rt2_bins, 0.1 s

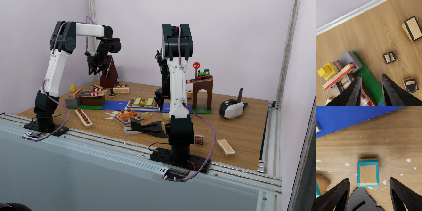R 303 -133 47, 0 1 -100, 2 -100 -1, 52. L 386 340 151, 0 53 -85, 93 -32 -20, 27. Camera -722 -550 503, 85 38 -37, 41 -91 0

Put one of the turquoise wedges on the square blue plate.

0 128 128 126 128 128 128 103 128 128 128 128 128 128 177
